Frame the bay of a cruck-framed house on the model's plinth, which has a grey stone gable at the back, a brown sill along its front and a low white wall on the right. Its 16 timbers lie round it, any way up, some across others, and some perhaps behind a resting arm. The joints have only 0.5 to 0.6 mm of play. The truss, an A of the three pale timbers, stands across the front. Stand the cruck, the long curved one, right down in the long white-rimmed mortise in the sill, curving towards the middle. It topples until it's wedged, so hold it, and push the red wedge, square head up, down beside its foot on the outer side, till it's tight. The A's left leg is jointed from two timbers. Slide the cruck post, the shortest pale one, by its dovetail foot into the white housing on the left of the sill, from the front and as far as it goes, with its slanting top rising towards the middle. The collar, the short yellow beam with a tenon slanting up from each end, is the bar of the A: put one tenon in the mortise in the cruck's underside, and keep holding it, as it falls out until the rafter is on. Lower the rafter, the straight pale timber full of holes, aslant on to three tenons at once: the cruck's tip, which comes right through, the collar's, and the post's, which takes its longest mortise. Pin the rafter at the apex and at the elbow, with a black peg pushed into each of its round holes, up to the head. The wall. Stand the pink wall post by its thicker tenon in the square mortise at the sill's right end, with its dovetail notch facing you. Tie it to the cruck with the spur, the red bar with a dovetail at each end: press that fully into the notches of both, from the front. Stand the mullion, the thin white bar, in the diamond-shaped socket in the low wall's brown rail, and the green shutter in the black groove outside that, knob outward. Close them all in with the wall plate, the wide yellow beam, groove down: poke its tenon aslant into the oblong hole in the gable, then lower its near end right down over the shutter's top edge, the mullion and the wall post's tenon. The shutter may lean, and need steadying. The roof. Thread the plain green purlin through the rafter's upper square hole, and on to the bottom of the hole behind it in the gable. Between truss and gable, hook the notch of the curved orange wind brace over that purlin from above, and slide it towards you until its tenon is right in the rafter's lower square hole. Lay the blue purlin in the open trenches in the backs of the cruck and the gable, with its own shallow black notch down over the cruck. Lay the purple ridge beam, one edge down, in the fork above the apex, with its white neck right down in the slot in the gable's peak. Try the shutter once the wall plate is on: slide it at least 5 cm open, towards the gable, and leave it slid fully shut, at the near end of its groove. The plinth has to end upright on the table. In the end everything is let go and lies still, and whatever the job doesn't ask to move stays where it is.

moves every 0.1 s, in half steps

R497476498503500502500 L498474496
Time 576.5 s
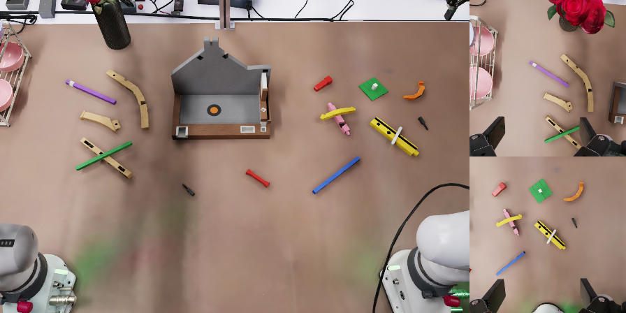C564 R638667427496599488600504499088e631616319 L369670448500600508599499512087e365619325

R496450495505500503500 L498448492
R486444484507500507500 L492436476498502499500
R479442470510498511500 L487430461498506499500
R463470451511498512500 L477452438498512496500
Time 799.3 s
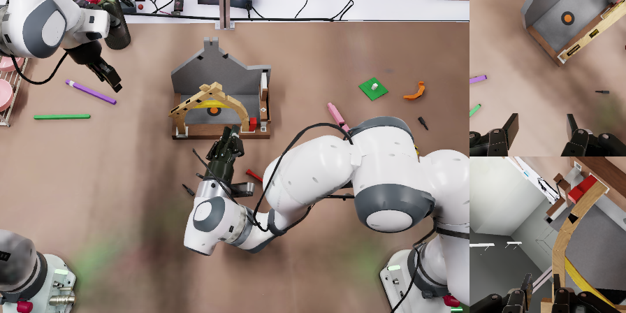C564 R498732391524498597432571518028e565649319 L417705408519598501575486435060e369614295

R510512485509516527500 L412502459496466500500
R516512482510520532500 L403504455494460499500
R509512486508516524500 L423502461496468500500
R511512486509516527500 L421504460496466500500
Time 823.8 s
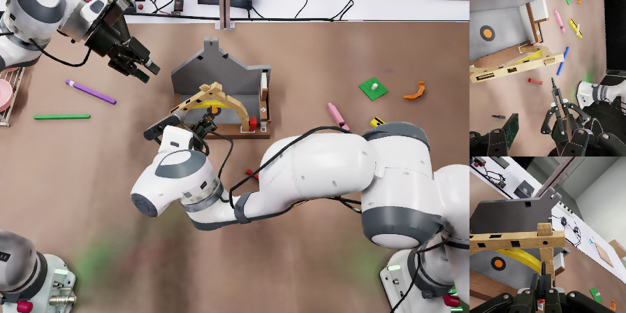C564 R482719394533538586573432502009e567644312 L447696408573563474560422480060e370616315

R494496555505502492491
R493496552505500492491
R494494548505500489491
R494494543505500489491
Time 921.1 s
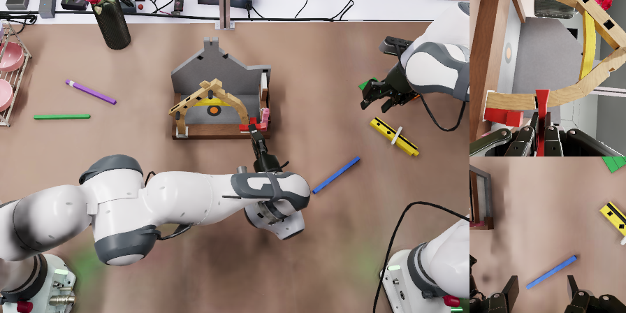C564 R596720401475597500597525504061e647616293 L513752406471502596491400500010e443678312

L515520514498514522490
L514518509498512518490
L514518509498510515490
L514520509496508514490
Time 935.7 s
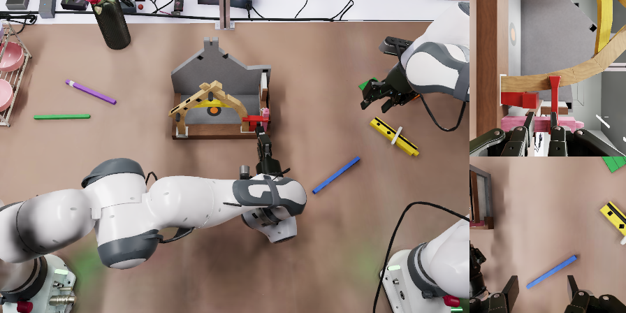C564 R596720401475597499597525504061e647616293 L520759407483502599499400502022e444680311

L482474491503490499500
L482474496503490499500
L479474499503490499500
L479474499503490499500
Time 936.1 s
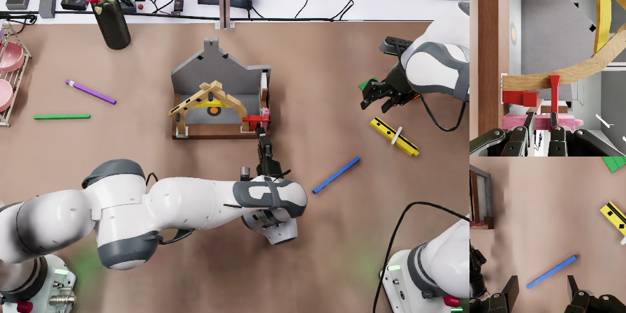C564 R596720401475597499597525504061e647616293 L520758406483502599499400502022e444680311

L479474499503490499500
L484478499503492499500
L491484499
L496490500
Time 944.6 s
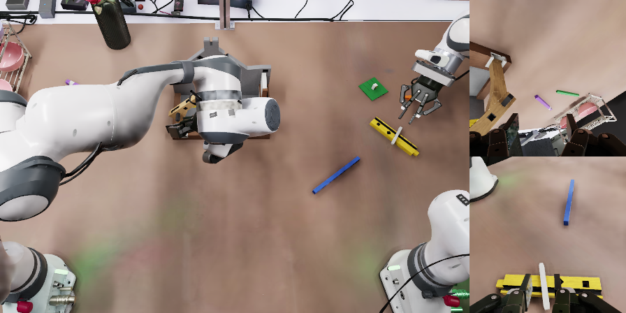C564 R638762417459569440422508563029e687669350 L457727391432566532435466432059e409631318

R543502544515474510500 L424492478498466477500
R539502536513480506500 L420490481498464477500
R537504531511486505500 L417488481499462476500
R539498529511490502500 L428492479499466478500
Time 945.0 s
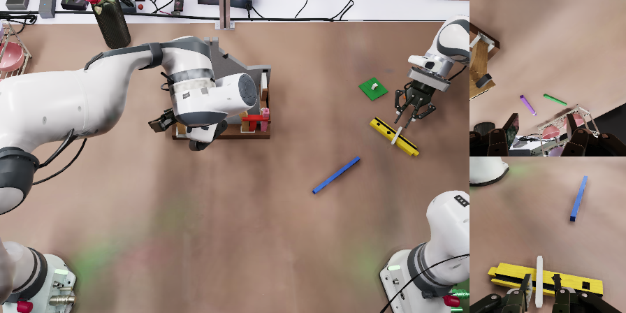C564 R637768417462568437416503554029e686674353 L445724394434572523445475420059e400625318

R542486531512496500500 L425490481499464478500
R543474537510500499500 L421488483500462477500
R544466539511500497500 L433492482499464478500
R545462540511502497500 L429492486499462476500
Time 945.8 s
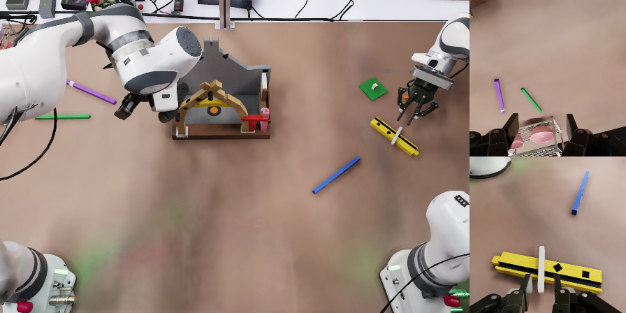C564 R641768421463570440415500553029e686676354 L421718399441581507472489405059e384618314

R517480506 L446494488500466477500
R507492497 L443494493502462475500
R503498492 L439492495502460475500
R500502493 L453496492500464477500
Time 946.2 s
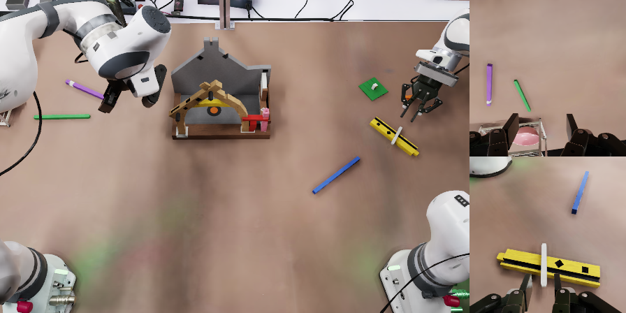C564 R643766422462571441415500553029e686675353 L409715402447585501489494401059e378616312

R498502492 L448494496500462477500
R498500492 L447494498503458476500
R500500493 L461496494502466478500
R500500496 L458496499503462476500
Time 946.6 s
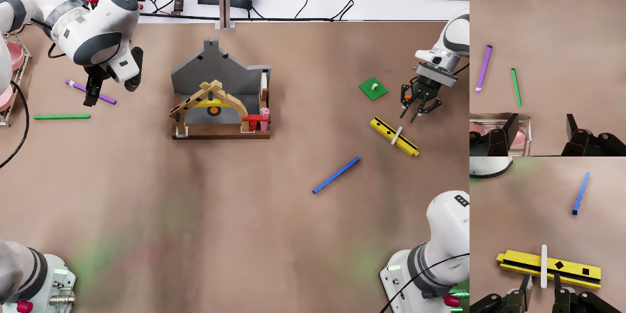C564 R642766422463571440415500553029e686675353 L398714405454589495507498400059e373615310

L454494502504456474500
L469496497502466478500
L464496501503462476500
L462496504504458474500
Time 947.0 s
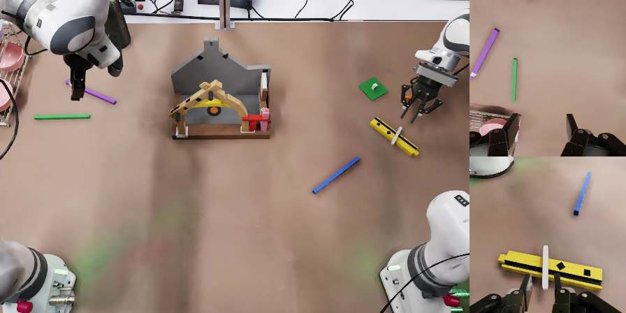C564 R643766421464571440415501552029e686675353 L389712408461592491525501403059e370615309

L456496510505450473500
L450496516506446471500
R498504503 L452496520506444471500
R496502502 L458494521506444471500
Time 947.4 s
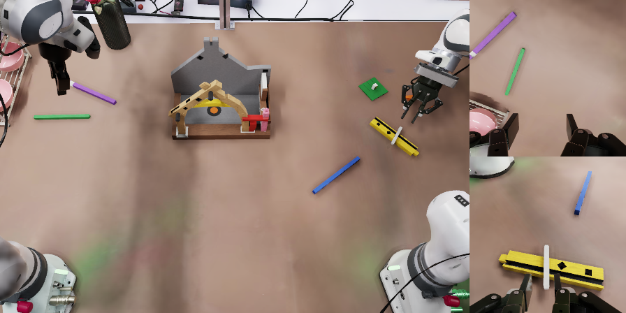C564 R643766421464571440415501552029e686675353 L377712412473595487549502413059e366615309

R496502502 L468494525507446474500
L473494528507446474500
L479496529507444474500
L483498532507444474500
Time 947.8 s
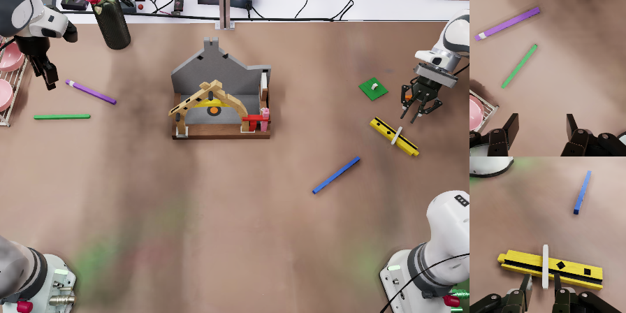C564 R643766421464572440415501552029e686675353 L368712415486598487571501429059e364615309

L486502534507444474500
L488504535506444475500
L492508535506444475500
L497514536504444474500
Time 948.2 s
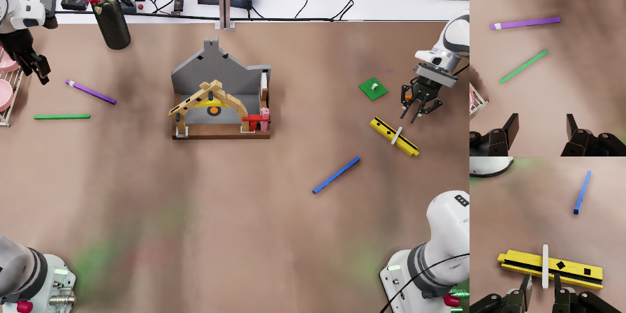C564 R643766421464572440415501552029e686675353 L363712418499599489587496452059e362615309

L502520534504444474500
L503524533503444476500
L510522525502460482500
L515524521502464482500
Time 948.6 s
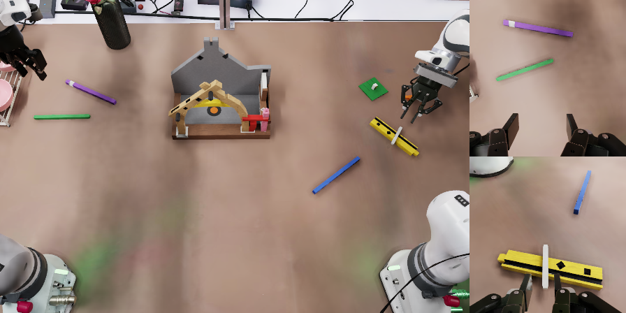C564 R643766421464572440415501552029e686675353 L359714421509599493596490474059e362615310

L519522519503464481500
L520522517503464481500
L518524513503466481500
L519524512503466481500
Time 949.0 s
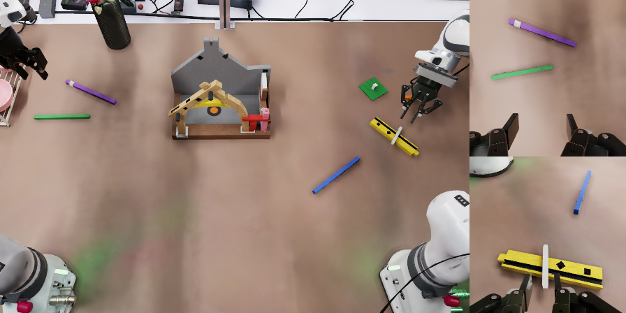C564 R643766421464572440415501552029e686675353 L359717422515599497598485490059e361615310

L520522513504466482500
L521518511503470483500
L521510508501480487500
L522502507500488488500
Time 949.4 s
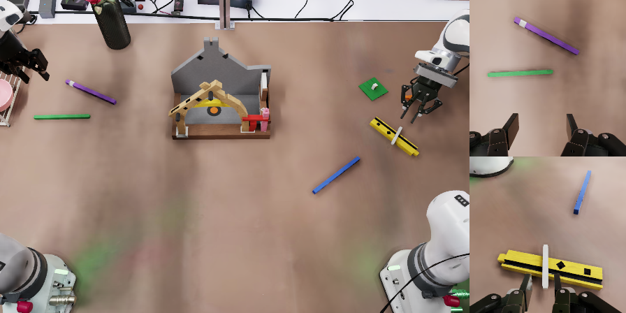C564 R643766421464572440415501552029e686675353 L359720423518598500598482501059e361615310

L524498508502494489500
L524496508502494489500
L524496508502496489500
L518498504501496491500
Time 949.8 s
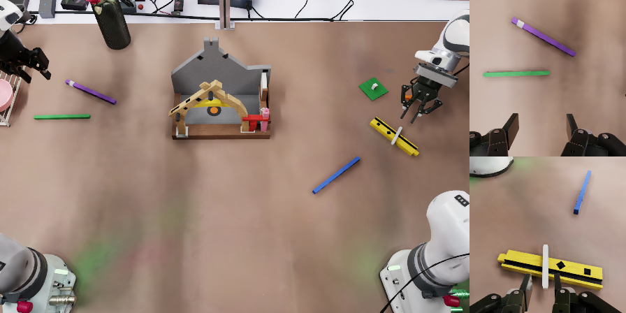C564 R643766421464572440415501552029e686675353 L360720423521598501598479504059e361615310

L512500503
L508500503
L506502501
L504502500
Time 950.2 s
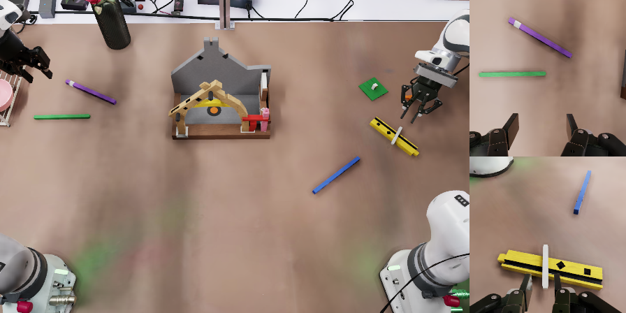C564 R643766421464572440415501552029e686675353 L362720424523597501597477505059e361615310

hold
hold
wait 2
R498510496
R495522492
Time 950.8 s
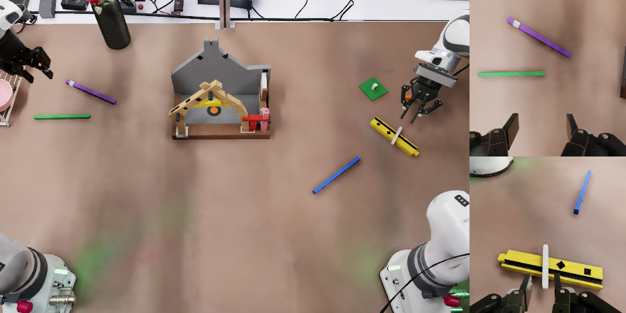C564 R643766421464572440415501553029e686675353 L362720424523597501597477505059e361615310

R493534489
R491542487
R492532490
R494532491
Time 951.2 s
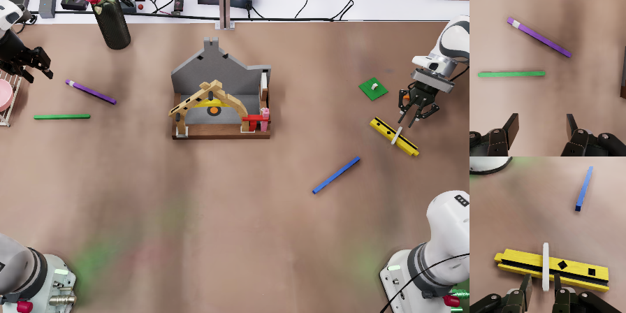C564 R642771419464571440415501553029e687675353 L362720424523597501597477504059e361615310

R493530493
R493528496
R494530494
R495530497
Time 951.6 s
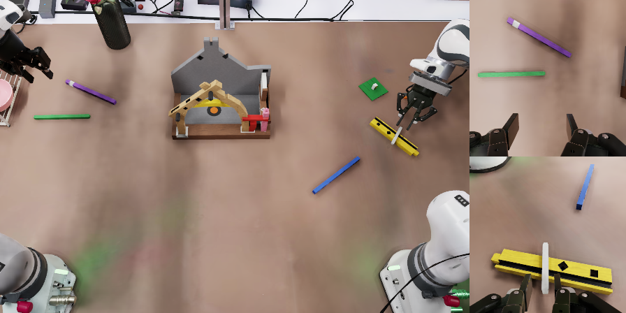C564 R641773418464571440415501553029e687675353 L362720424523597501597477504059e361615310

R497528498
R497526498
R497526498
R498526499
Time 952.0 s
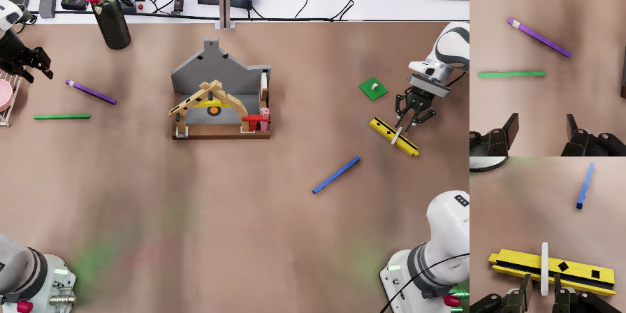C564 R641774417464571440415501553029e687676353 L362720424523597501597477504059e361615310

R498526499
R500524500
R499522502
R501518503
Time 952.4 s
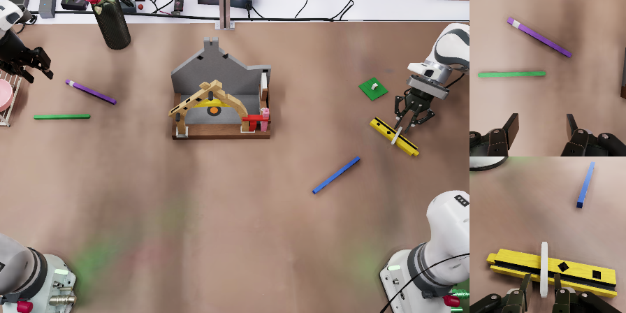C564 R640776417463571440415501553029e687676353 L362720424523597501597477504059e361615311

R501518503
R501516503
R501516503
R499514502
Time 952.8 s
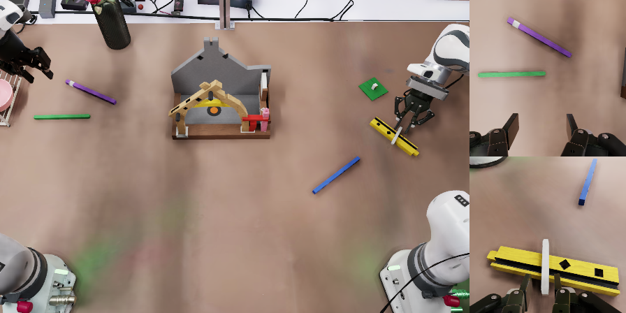C564 R641777417464571440415502552029e687677353 L362720424523597501597477504059e361615311

R496508502
R498502503
hold
R499498502500502500471
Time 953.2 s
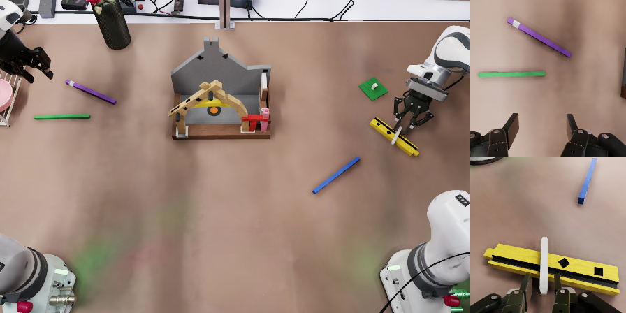C564 R640778417463571441415499552029e689679352 L362720424523597501597477504059e361615311

R500498500498502499471
R500498500498500499472
R500498500498500499488
R500498500498500499492
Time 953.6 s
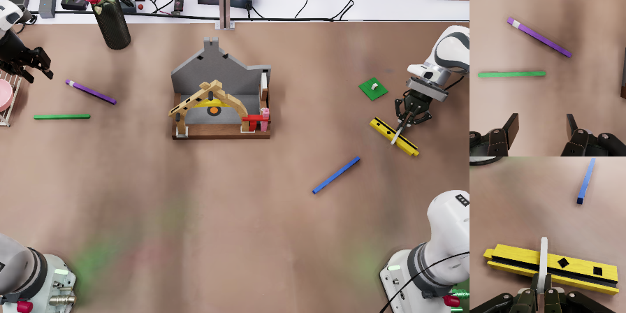C564 R640778417463571441415500553009e689679352 L362720424523597501597477504059e361615311

R500498500498500499492
R500498500498500499492
hold
hold
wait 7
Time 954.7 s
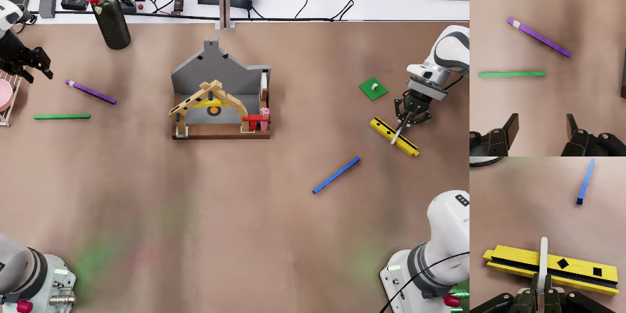C564 R640778417463571440415501553009e689679352 L362720424523597501597477504059e361615311

hold
hold
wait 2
R501486498 L506472501499504497500
R501470498 L511446502500508493500
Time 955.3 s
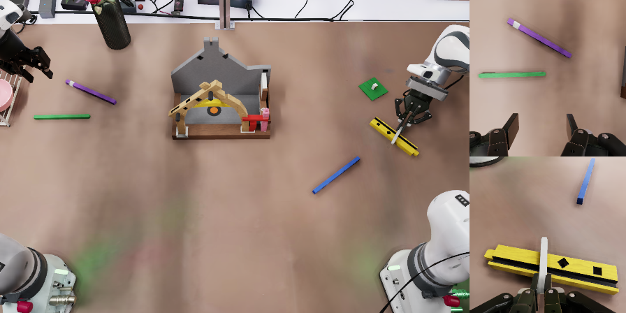C564 R641777417463571440415501553009e688679352 L362719424523597501597477503059e361615311

R500454500 L534426502497510486500
R500442500 L552414500496512481500
R499442497505510496492 L573424501496512481500
R500446493507520493492 L587438500496512483500
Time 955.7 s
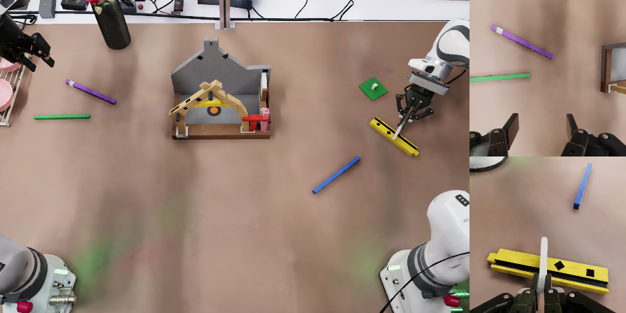C564 R640772419463572441416501554009e689678352 L368708426531595500595469498059e361615311

R501452487508528491492 L594454500495512485500
R498458477511532490492 L599466501495512485500
R495462471511534490492 L599476503492512486500
R491462466509534489492 L600480506492512486500
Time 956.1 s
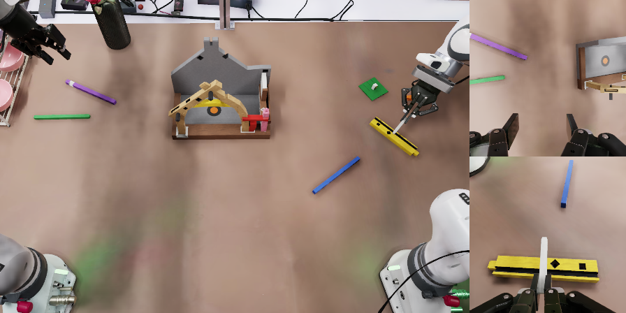C564 R641767421459576450425503566009e692673345 L383703427539592498592461494059e363615311

R489470465508524491492 L571490507494508491500
R487470464508524491492 L573492508493508493500
R483470463508528491492 L577492508494508491500
R481466462507532488492 L592490508493508489500
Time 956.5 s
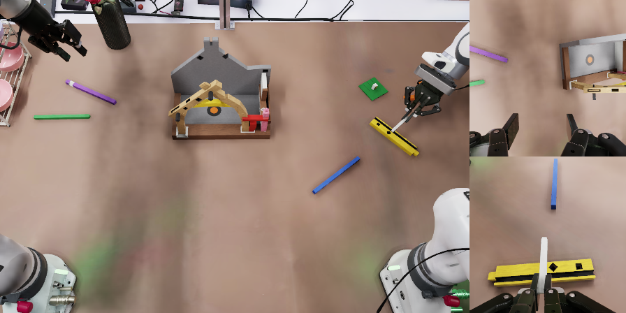C564 R640763419456579458435503576009e695667338 L394701429544590496589456491059e365616315

R486472463505524492492 L571492504494508491500
R486472458505526492492 L573494504493508493500
R482470458505528492492 L579494505494508491500
R478468456506534490492 L592492508493508489500
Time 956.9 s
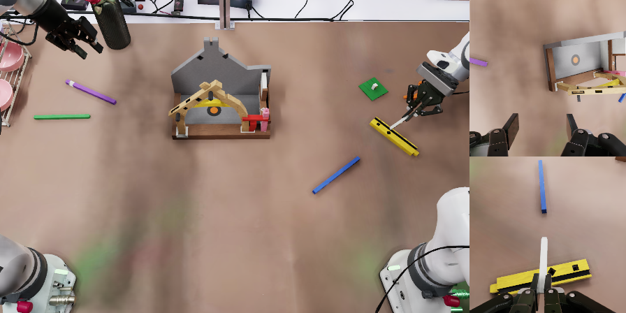C564 R638758418454582467446503584009e696662330 L406700431549587493586451488059e368617318

R483476456505526492492 L571494504494508491500
R481476451505526492492 L573498504494508491500
R477476450504528490492 L579498505494508491500
R471472449504534490492 L591496505493510489500
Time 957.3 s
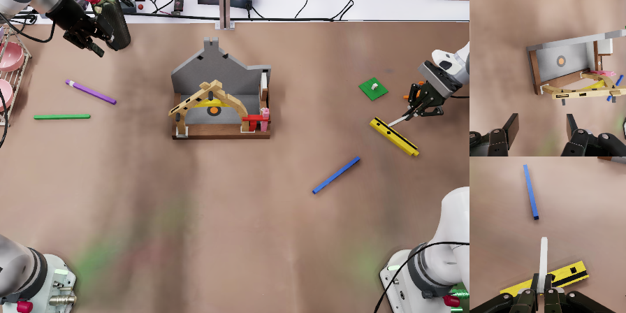C564 R636754416453585476458502591009e697656322 L417700432553584491583446486059e370618321

R478480453503526492492e485444434 L572498503494508491500
R475480449503526492492e481442429 L576500503494510491500
R471480449503530492492 L581502503493510489500
R464476449504534490492 L592502504492510486500
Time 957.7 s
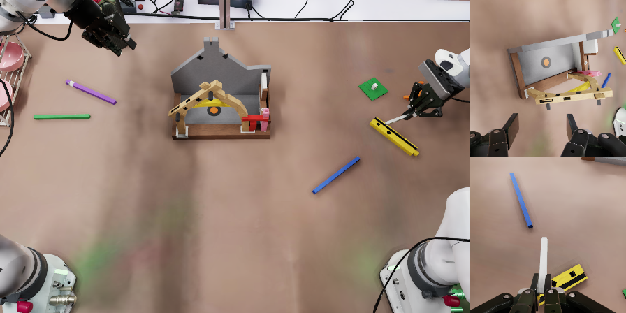C564 R632748413452586484471501596009e696651314 L428700433558581488579441484059e373620325

R471486451501526491492 L571502500493508489500
R469488448501528491492 L574508499493510489500
R463488446498530492492 L579510495493512484500
R456484446498536492492 L591512494491514480500
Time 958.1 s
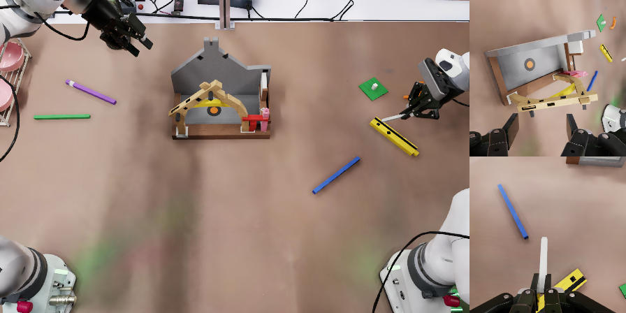C564 R628743410453588492485500599009e694646306 L440701434564575485573434482059e377622330

R465494450498526492492 L571510493492510486500
R462496448498528492492 L570522490492512483500
R456496449497532493492 L572528484491512480500
R446490447497536493492 L579534479492514476500
